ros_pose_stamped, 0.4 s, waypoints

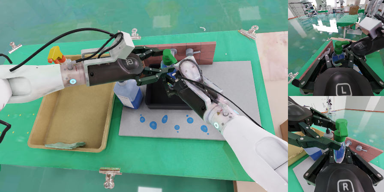R 510 66 159, 76 57 -32, 60 -80 1, 35. L 498 61 215, 42 -83 -37, -90 -42 -7, 60. Camera 142 -2 700, 43 22 -88, 11 -98 -19
right_pose: {position: {x: 0.5100, y: 0.0656, z: 0.1587}, orientation: {x: -0.770, y: -0.261, z: -0.553, w: 0.180}}
right_gripper: {position: 0.0354}
left_pose: {position: {x: 0.4976, y: 0.0613, z: 0.2146}, orientation: {x: 0.687, y: -0.462, z: 0.488, w: 0.276}}
left_gripper: {position: 0.0598}

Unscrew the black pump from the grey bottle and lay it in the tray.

right_pose: {position: {x: 0.5071, y: 0.0401, z: 0.1542}, orientation: {x: -0.776, y: -0.251, z: -0.552, w: 0.173}}
right_gripper: {position: 0.0000}
left_pose: {position: {x: 0.4778, y: 0.1165, z: 0.2517}, orientation: {x: 0.708, y: -0.448, z: 0.477, w: 0.264}}
left_gripper: {position: 0.0599}
